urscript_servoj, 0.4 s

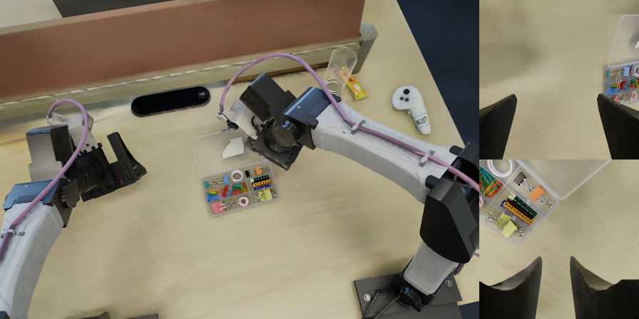R joints 38 106 84 -52 2 -15, 306 -95 108, 24 14 -96, 78 -62 11, 30. L joints -2 78 48 -24 18 -17, 313 240 112, 54 -32 -77, 4 -91 41, 86. Camera 3 43 868, 38 -6 -92, -16 -99 0
servoj([0.6549, 1.8438, 1.4598, -0.9125, 0.0404, -0.2664]) # right
rq_move(168) # right
servoj([-0.0273, 1.3608, 0.8392, -0.4269, 0.3160, -0.2968]) # left
rq_move(3) # left

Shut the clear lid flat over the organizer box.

servoj([0.4639, 1.6708, 1.2757, -0.8535, 0.0083, -0.1816]) # right
rq_move(166) # right
servoj([-0.0907, 1.4739, 0.7586, -0.1255, 0.4831, -0.4631]) # left
rq_move(0) # left
